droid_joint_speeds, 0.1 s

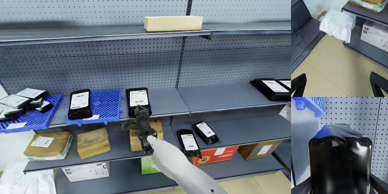R joints 4 -14 2 107 86 -35 15, 618 -370 96, 87 -49 0, 0 1 100, 62. L joints -6 8 0 -97 0 39 -1, 596 282 -132, 78 8 -62, -1 -99 -14, 90. Torso joints -100. Base. Head -44 37. Camera 176 7 618, 58 -55 -60, -69 -72 0

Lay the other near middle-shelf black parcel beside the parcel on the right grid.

[-0.41, 0.22, 0.38, -0.37, 0.22, -0.09, 0.01, 0.77, 0.00, 0.00, 0.00, 0.00, 0.00, 0.00, 0.00, 0.00, 0.000, 0.000, 0.000, 0.00, 0.00, 0.00]
